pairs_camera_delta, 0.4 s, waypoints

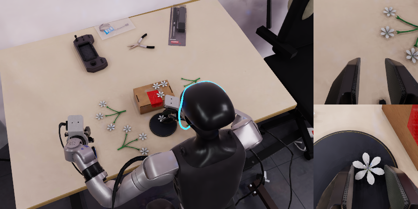R 28 53 1234, -76 34 55, 5 -82 57, 32. L -268 88 1116, -4 -35 93, 100 -5 2, 27. Camera 1070, 0 -56 -83

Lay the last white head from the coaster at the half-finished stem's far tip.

R: grip=-19 | L: position x=+0 y=+0 z=+0 grip=-1
